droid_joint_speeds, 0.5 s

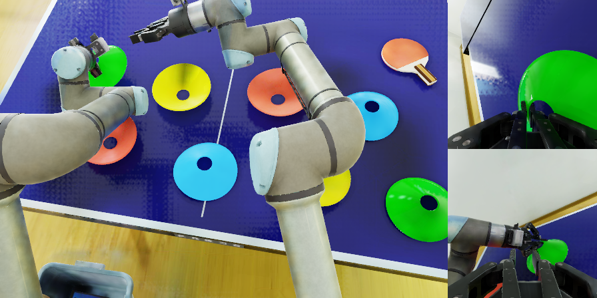R joints 105 -29 42 -135 -23 152, 763 295 246, -3 94 -33, 89 -12 -44, 30. L joints 90 -49 92 -178 -79 -121, 818 489 102, 69 18 -70, -54 -52 -67, 7. Camera -3 24 1023, 47 3 -88, 1 -100 -3

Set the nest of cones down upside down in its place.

[0.00, 0.00, 0.00, 0.00, 0.00, 0.00, 0.66, 0.00, 0.08, -0.14, 0.26, 0.05, 0.46, 1.00]
